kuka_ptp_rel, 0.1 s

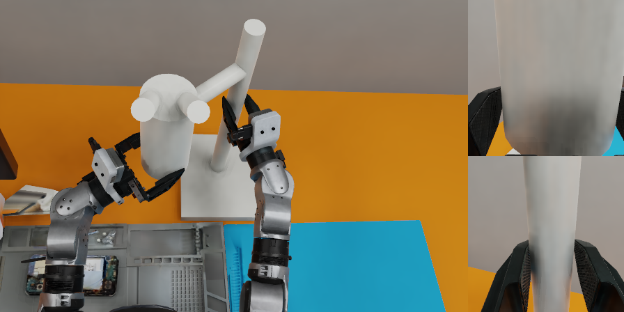R joints -58 -17 -18 31 9 12 26, 498 -147 267, 93 33 13, 34 -94 -1, 32. L joints -51 1 10 19 -9 11 -55, 397 -27 255, 47 -85 25, -87 -48 1, 80. Camera 2 -1 964, 47 -17 -86, -7 -99 15

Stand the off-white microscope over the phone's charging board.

R: PTP_REL {A1 -0.80, A2 -0.41, A3 -0.07, A4 -1.18, A5 0.03, A6 2.80, A7 -0.21}
R: GRIP(0.0)
L: PTP_REL {A1 -1.03, A2 0.40, A3 -0.04, A4 -2.61, A5 0.06, A6 3.77, A7 0.88}
L: GRIP(39.5)
